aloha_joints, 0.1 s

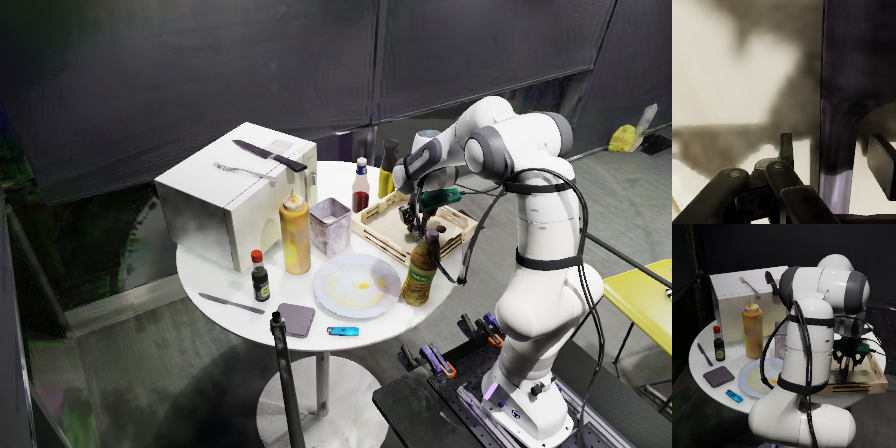R joints 1 22 -13 -120 6 142 -9, 569 -127 18, -1 0 -100, 11 99 0, 49. Camera -372 732 1031, 67 -39 -63, -50 -86 0
[0.014, 0.383, -0.236, -2.100, 0.105, 2.470, -0.160, 0.56]

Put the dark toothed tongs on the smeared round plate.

[0.015, 0.377, -0.234, -2.124, 0.107, 2.489, -0.162, 0.56]
